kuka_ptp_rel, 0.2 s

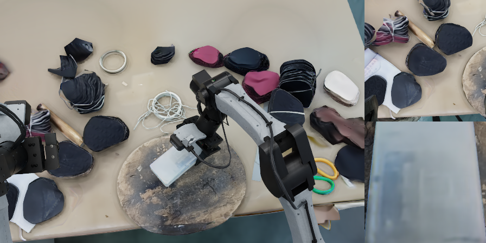R joints 26 134 111 -79 -37 -105, 325 -10 75, -41 47 -78, 79 61 -5, 72. L joints 12 76 99 -84 6 10, 275 322 326, 50 0 -87, 1 -100 0, 98. Camera 4 36 1017, 40 -3 -91, -8 -100 0

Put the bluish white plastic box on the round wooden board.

R: PTP_REL {A1 2.91, A2 -1.11, A3 -3.90, A4 1.01, A5 0.85, A6 -3.27}
R: GRIP(60.8)
